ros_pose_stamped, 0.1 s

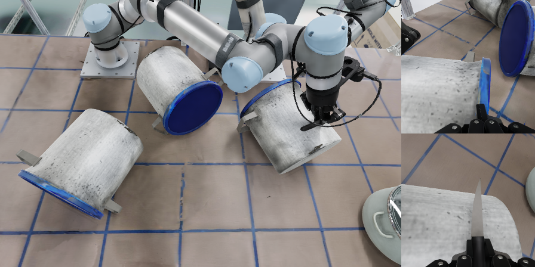R 509 411 255, 8 43 -90, 86 43 28, 17. L 339 372 263, 39 -66 -65, -84 -55 5, 0. Camera 867 4 795, -49 6 -87, 2 100 6
right_pose: {position: {x: 0.5092, y: 0.4111, z: 0.2551}, orientation: {x: -0.487, y: -0.843, z: -0.212, w: 0.078}}
right_gripper: {position: 0.0169}
left_pose: {position: {x: 0.3387, y: 0.3716, z: 0.2628}, orientation: {x: 0.803, y: -0.423, z: 0.358, w: 0.220}}
left_gripper: {position: 0.0003}

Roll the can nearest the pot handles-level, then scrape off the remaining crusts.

right_pose: {position: {x: 0.5080, y: 0.4144, z: 0.2502}, orientation: {x: -0.489, y: -0.845, z: -0.204, w: 0.071}}
right_gripper: {position: 0.0000}
left_pose: {position: {x: 0.3356, y: 0.3757, z: 0.2609}, orientation: {x: 0.803, y: -0.424, z: 0.356, w: 0.221}}
left_gripper: {position: 0.0004}
